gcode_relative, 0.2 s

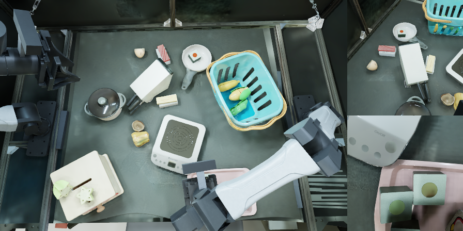R -260 -76 32, 16 4 -99, 14 -99 -1, 51. L 96 272 252, 35 -72 -60, -90 -43 0, 47. Camera -184 0 768, 28 1 -96, -2 -100 -1

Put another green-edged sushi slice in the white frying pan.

T1 G91 G1 X-0.5 Y0.3 Z-0.5 A0.0 B0.0 C0.0 S51.5
T2 G91 G1 X0.0 Y0.0 Z0.0 A0.0 B0.0 C0.0 S46.9
